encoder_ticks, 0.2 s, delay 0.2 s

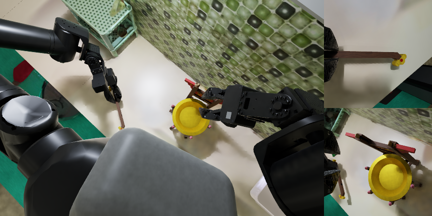R joints -126 -42 96 -132 115 -48 -47, 305 9 369, -6 39 -92, -86 -48 -15, 25. L joints 125 84 79 -116 1 -22 -50, 133 303 55, -29 -47 -84, -86 51 2, 12. Camera 160 37 851, 11 10 -99, 67 -74 0
619,1573,3143,548,3360,1504,1517,25,3475,3001,2950,731,2055,1796,1483,12

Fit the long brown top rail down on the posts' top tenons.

575,1555,3166,338,3524,1588,1482,26,3458,2966,2955,619,2339,1950,1487,0
